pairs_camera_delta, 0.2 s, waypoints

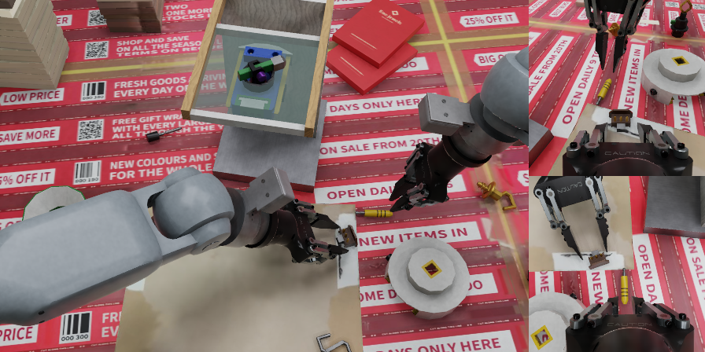R 203 42 901, -33 47 82, 5 -86 51, 19. L 116 98 901, 69 19 70, 28 82 -50, 43. Camera 840, 0 -51 -86

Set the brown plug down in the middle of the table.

R: position x=+1 y=-1 z=+0 rotation rx=+0.0 ry=+0.1 rz=+0.0 grip=-1 | L: position x=+10 y=-1 z=+8 rotation rx=+0.0 ry=+0.2 rz=-0.4 grip=-1
